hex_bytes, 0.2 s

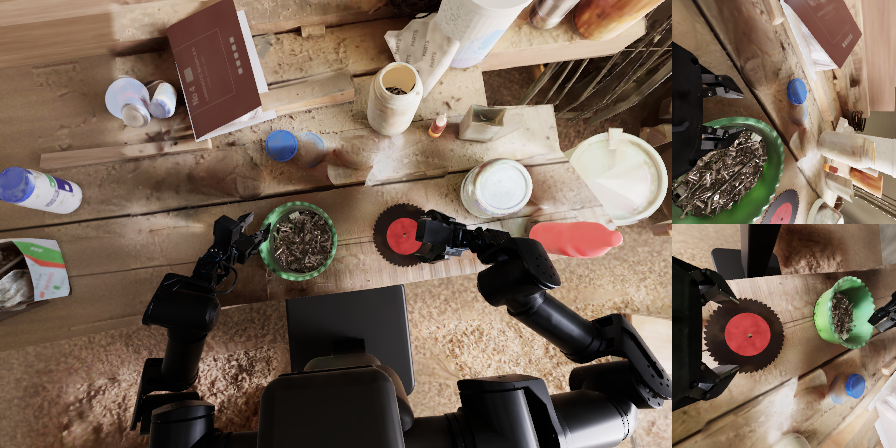R 188 862 25, -47 88 8, 17 0 99, 90. L -239 867 61, 37 69 62, 87 -2 -49, 47. Camera 940, -4 100 7, 100 4 0

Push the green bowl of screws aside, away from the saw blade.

80080080080080080026E7D36D67C78357F47FE911
